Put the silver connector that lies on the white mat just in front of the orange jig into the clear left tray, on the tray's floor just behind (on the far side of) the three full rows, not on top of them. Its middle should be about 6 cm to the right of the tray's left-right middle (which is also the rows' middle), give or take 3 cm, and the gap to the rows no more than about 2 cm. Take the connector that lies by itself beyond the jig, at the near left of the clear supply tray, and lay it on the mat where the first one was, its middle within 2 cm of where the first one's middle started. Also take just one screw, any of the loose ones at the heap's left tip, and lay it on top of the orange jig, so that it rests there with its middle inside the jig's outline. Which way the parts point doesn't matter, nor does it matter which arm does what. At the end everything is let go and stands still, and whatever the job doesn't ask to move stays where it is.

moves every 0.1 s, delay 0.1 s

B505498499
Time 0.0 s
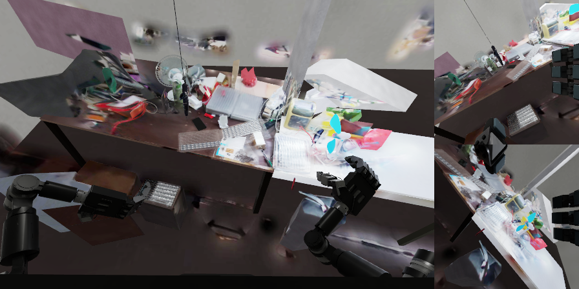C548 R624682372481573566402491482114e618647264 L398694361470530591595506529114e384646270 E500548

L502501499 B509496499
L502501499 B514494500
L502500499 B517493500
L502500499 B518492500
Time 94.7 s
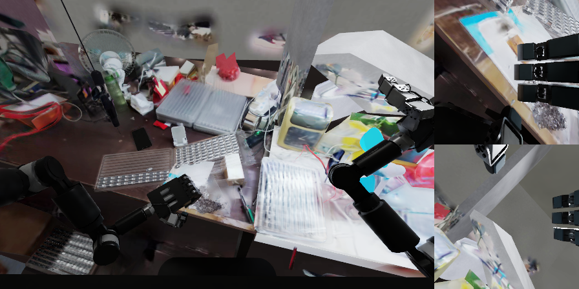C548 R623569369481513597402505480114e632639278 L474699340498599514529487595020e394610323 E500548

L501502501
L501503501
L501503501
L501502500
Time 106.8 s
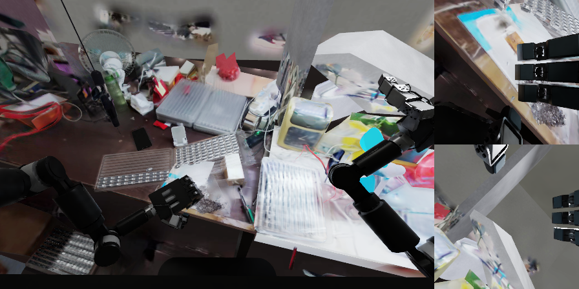C548 R623569369481513597402505480114e632639278 L476699339498599514530487595020e395610323 E500548

L499502501
hold
L499502500
L499503500
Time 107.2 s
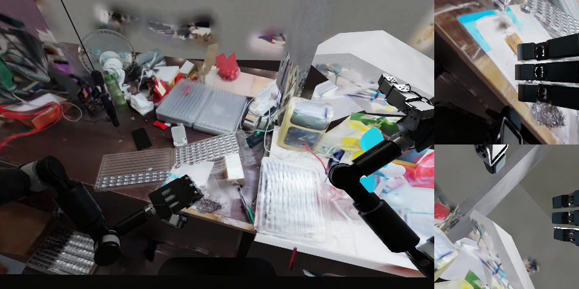C548 R623569369481513597402505480114e632639278 L475699340497599515530487595020e394610323 E500548

hold
hold
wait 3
L500501501
L500501502
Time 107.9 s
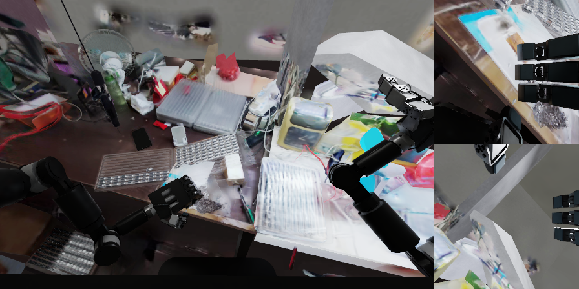C548 R623569369481513597402505480114e632639278 L475700340498599515529487595020e394611323 E500548

L500501502
L501501502
hold
hold
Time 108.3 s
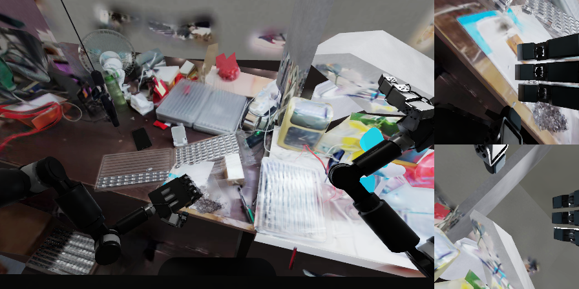C548 R623569369481513597402505480114e632639278 L475700341498599515529486595020e394611323 E500548

hold
hold
L501501499
L502501499
L502501499
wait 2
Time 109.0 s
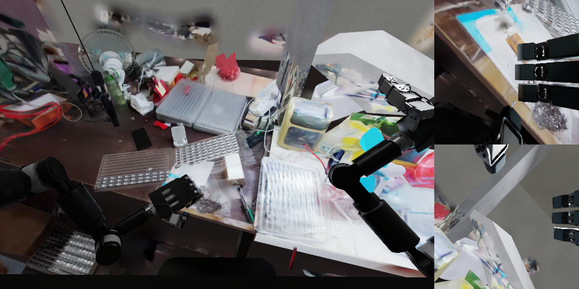C548 R623569369481513597402505480114e632639278 L475700341498599515529487595020e395611323 E500548

hold
hold
hold
L500501499
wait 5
L501501500
hold
hold
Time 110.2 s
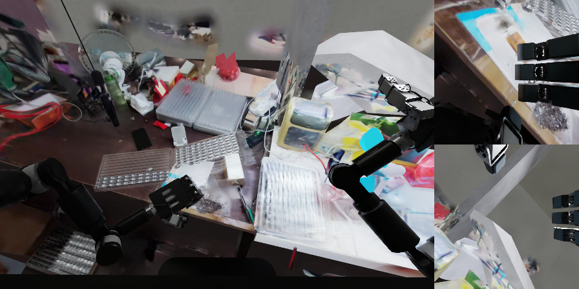C548 R623569369481513597402505480114e632639278 L475701340498599515529487595020e395611322 E500548

hold
hold
hold
L500501500
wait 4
L500501500
L501501500
hold
hold
hold
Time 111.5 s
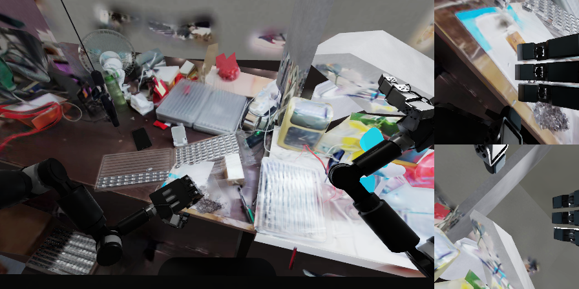C548 R623569369481513597402505480114e632639278 L476701340498599515529486595020e395612322 E500548

hold
L500501500
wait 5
L500501500
hold
L500502500500500500492
L500502500500500500492
hold
L500501500
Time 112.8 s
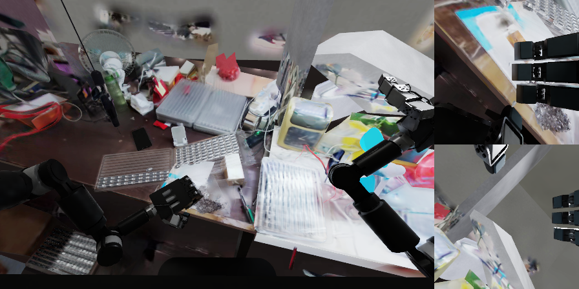C548 R623569369481513597402505480114e632639278 L476702340498599515529486595012e395612322 E500548

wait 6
L500499501
hold
L500497501
L500496501
L500495502
L500494503
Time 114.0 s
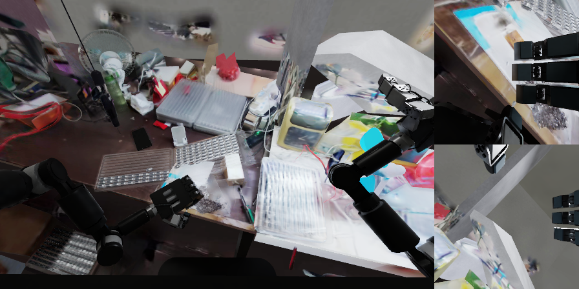C548 R623569369481513597402505480114e632639278 L476700340498599515529487595011e395611322 E500548

L500492507
L500491511
L496489515
L492487517
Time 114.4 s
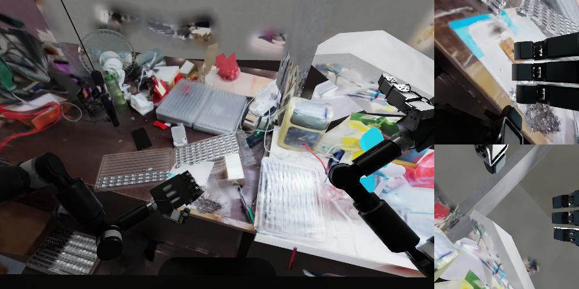C548 R623569369481513597402505480114e632639278 L476696345498599515529487595011e394608325 E500548

L494492511
L498498504
hold
hold
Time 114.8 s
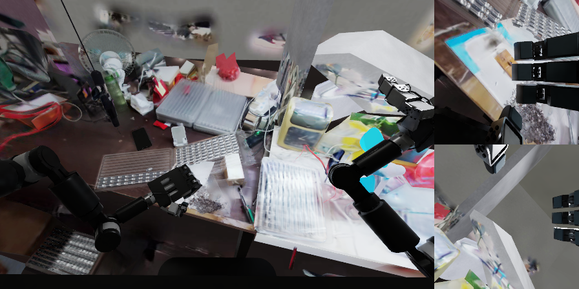C548 R623569369481513597402505480114e632639278 L474694348498599515529486595011e392604327 E500548

hold
L499500506498500501500
L499500512497499503500
L498500514497499504500
L499500509
L499501509499500502500
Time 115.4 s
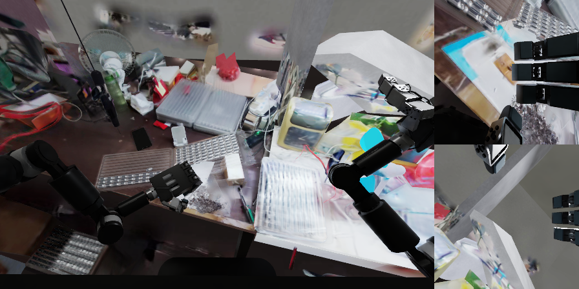C548 R623569369481513597402505480114e632639278 L474694351494599511529491595011e392601328 E500548

L499501512498499504500
L499500513497499504500
L498500513497499503500
L499500512498499503500
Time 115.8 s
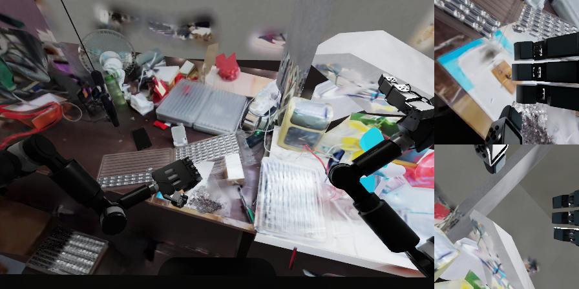C548 R623569369481513597402505480114e632639278 L473695356489599507528496596011e392598330 E500548

L499500507
L499501506
L499502507499500501500
L500503507
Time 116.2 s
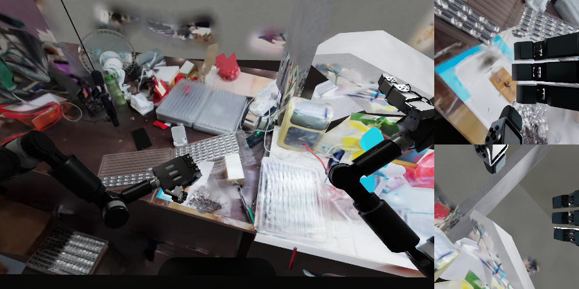C548 R623569369481513597402505480114e632639278 L472695360486599505528499596011e392596331 E500548

L500503507499500502500
L499502506
L499502505
L500502504499500501500
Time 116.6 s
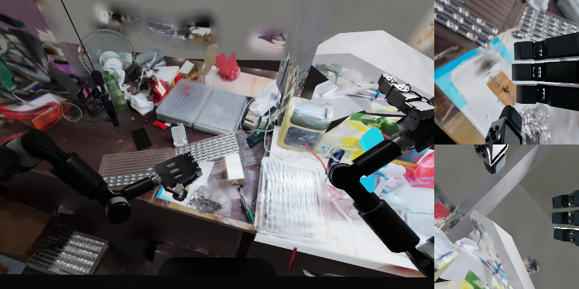C548 R623569369481513597402505480114e632639278 L472696362484599504527501596011e392595331 E500548

L500502503
L500503502
L500504501
L500503501
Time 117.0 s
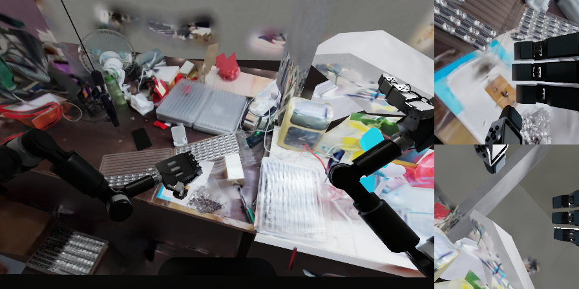C548 R623569369481513597402505480114e632639278 L472697364484599503527501596011e393595331 E500548

L500503501
L500503501
L500503500
L500502500
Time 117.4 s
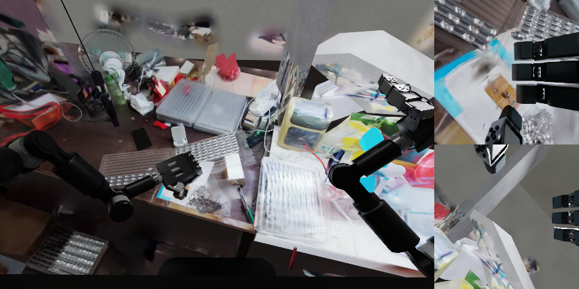C548 R623569369481513597402505480114e632639278 L472698364484599503527501596011e393596331 E500548

L501502500
L501502500
L500502500
L500502500
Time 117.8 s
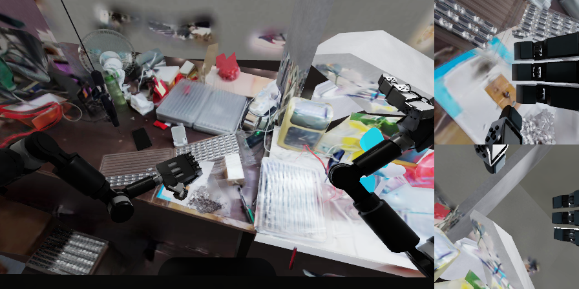C548 R623569369481513597402505480114e632639278 L472699364484599503527501596011e394596331 E500548

hold
L500500500501500500509
L500499501501500500509
L500498501
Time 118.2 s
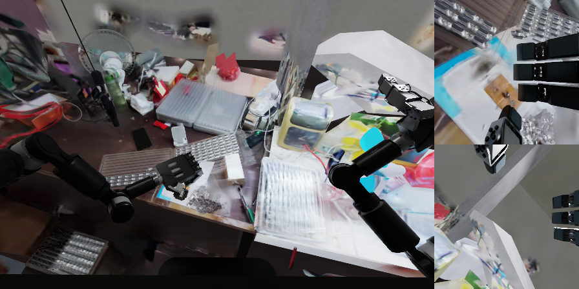C548 R623569369481513597402505480114e632639278 L472699364484599504527501596019e394597331 E500548

L500497500
hold
hold
hold
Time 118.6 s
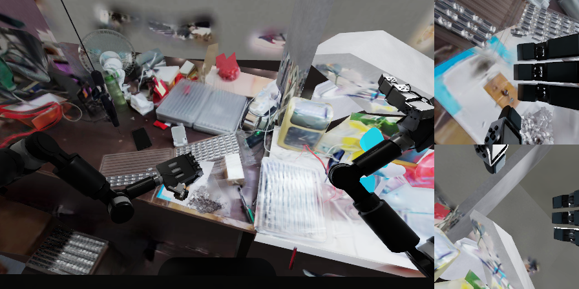C548 R623569369481513597402505480114e632639278 L473698364484599504528501596019e393595331 E500548

hold
L499487500
L500474500
L497472507500493498500
L495477511501486497500
L493487512501487497500
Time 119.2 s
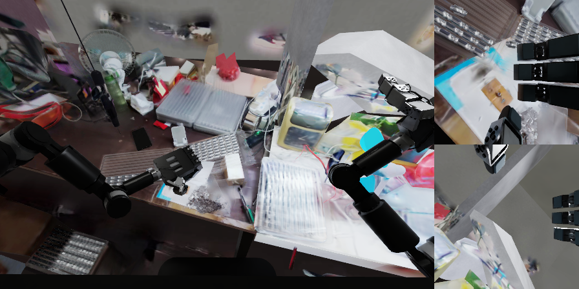C548 R623569369481513597402505480114e632639278 L472689366485599504521500598019e391590333 E500548

L493497511500491497500
L493500512501492498500
L494500511501493498500
L494500511500492498500
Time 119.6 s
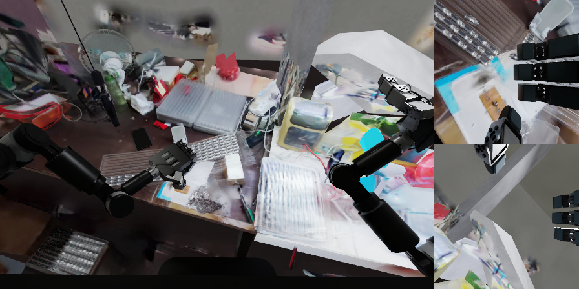C548 R623569369481513597402505480114e632639278 L469686371489599503506498600019e390592332 E500548

L493501512500491498500
L493501511501492498500
L494500510501493498500
L495501511500492498500
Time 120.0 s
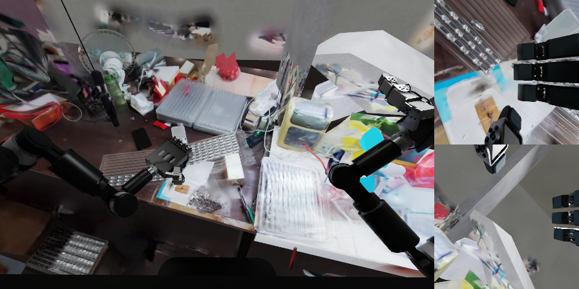C548 R623569369481513597402505480114e632639278 L465686376491600502493497600019e391594332 E500548

L494501512501492498500
L494500511501492498500
L494500510500492498500
L494501511500493498500
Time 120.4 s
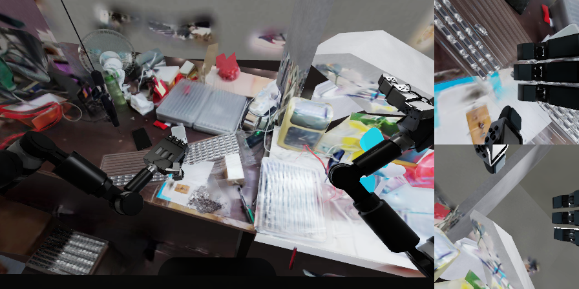C548 R623569369481513597402505480114e632639278 L463686381494600502482497598019e392596331 E500548

L494501512501492498500
L494500512501492498500
L494500510501493498500
L497501505500496499500
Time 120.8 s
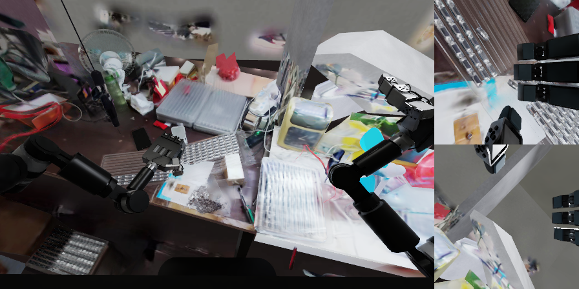C548 R623569369481513597402505480114e632639278 L460686386496600503471496596019e394599330 E500548

L497501505500496499500
L496501508501494499500
L496502508501494499500
L497501507500495498500
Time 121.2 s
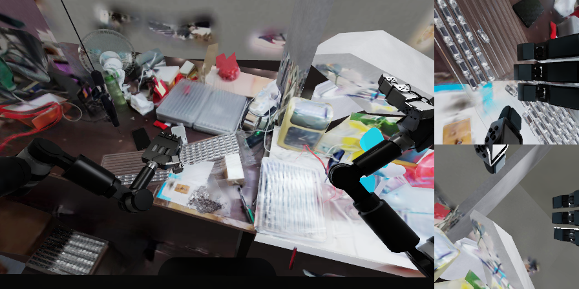C548 R623569369481513597402505480114e632639278 L459687389498600504464496593019e395600329 E500548

L497501506500496499500
L497501506500496499500
L498501504500497499500
L499502503
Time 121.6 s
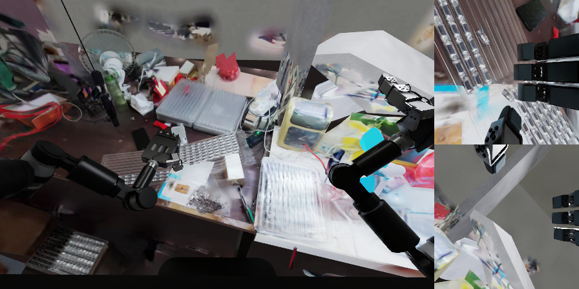C548 R623569369481513597402505480114e632639278 L457687391499600504458496591019e397602329 E500548

L500503503500498500500
L500504503e510501499
L500504503500499499500e510500500
L499503503501498499500
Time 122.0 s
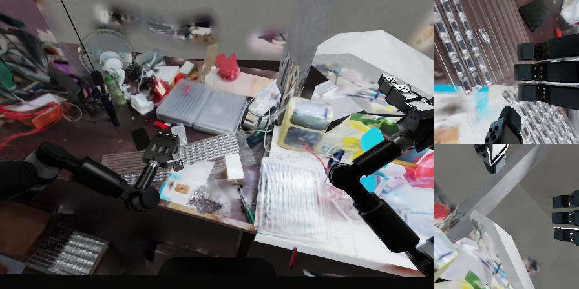C548 R623569369481513597402505480114e632639278 L457689392499600503456497590019e399603328 E500548

L500502503
L500502502
L500502502
L500502502500499500500
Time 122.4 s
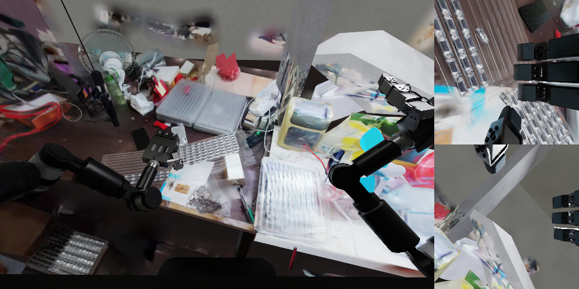C548 R623569369481513597402505480114e632639278 L457689394500600505454496589019e401603328 E500548

L500502501
L500502501500499500500
L500502502
L500502501500499499500
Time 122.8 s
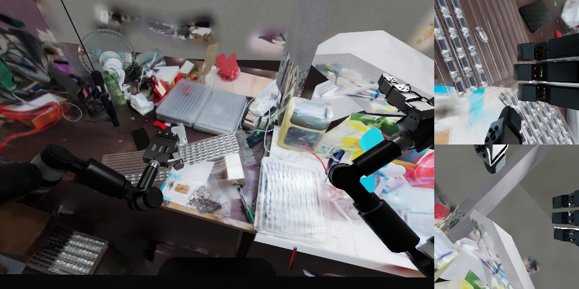C548 R623569369481513597402505480114e632639278 L457690395500600505453496588019e402604327 E500548

L499502501
L499502502e507498500
L500502502500499500500e508498500
L500502501
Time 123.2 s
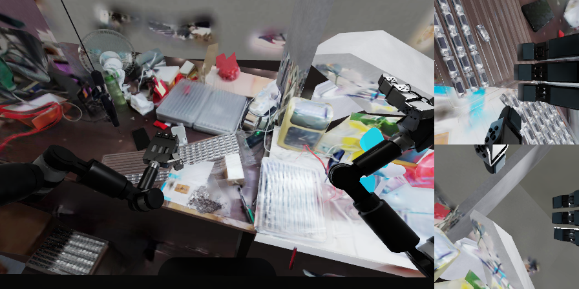C548 R623569369481513597402505480114e632639278 L457691395501600504452497588019e403604327 E500548

L500501501
hold
hold
hold
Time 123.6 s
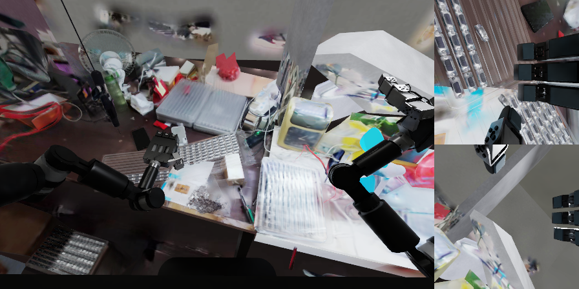C548 R623569369481513597402505480114e632639278 L456691395501600505452496587019e404604327 E500548

hold
L500502502
L499503504
L499503504
L499502504
L499502503
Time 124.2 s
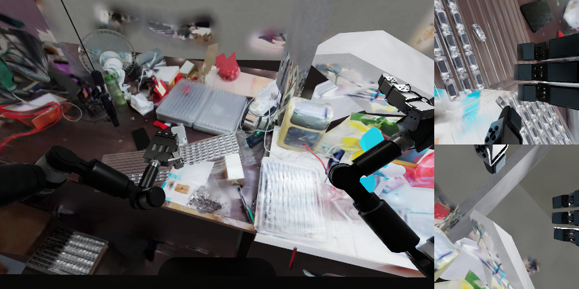C548 R623569369481513597402505480114e632639278 L456692397501600505451496587019e404605327 E500548

L499502502500501500500
L499502502
L499502503
L500502502
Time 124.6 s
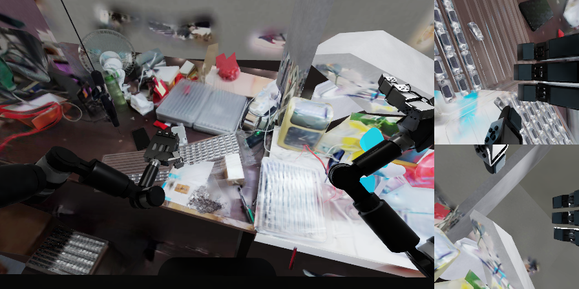C548 R623569369481513597402505480114e632639278 L456692398501600505452496588019e404605327 E500548

L500502500
L500502500
L499503501500501500500
L500503500
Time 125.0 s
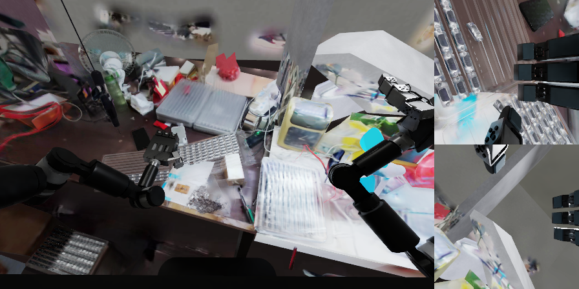C548 R623569369481513597402505480114e632639278 L455693399501600505452496588019e405606326 E500548

L500503500
L500502500
L500502500
L500503501500501500500
